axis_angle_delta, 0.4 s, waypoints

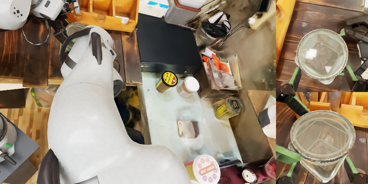R 429 315 193, 42 73 -53, 87 -50 0, 85. L 420 362 240, 48 -31 -82, -55 -83 -1, 85. Camera 1 3 875, 55 1 -83, 54 -76 35

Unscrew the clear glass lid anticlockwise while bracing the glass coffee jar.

right position: -0.6 -1.8 0.6; rotation: -0.41 0.22 0.89 3.0; gripper: 8.5
left position: -0.9 1.1 -0.1; rotation: -0.08 -0.04 -1.00 6.2; gripper: 8.6
